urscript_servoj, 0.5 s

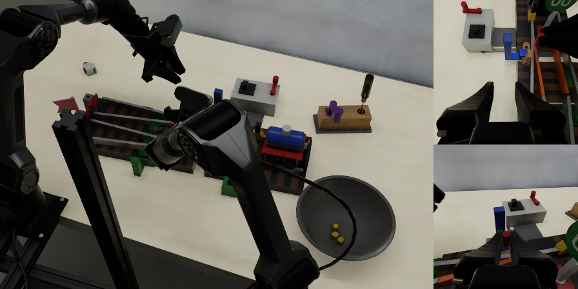R joints 61 122 -61 82 -59 -33, 353 12 108, 93 -3 -37, -4 -100 -2, 10. L joints -6 115 -83 -45 60 99, 412 126 132, 13 -63 -76, -98 -19 -1, 30. Camera -360 -317 960, 57 25 -78, 40 -92 0
servoj([1.0604, 2.1337, -1.0607, 1.4376, -1.0227, -0.5802]) # right
rq_move(230) # right
servoj([-0.1105, 2.0135, -1.4495, -0.7885, 1.0528, 1.7289]) # left
rq_move(179) # left

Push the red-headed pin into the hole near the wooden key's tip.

servoj([1.0412, 2.2074, -1.1267, 1.4795, -1.0688, -0.5781]) # right
rq_move(255) # right
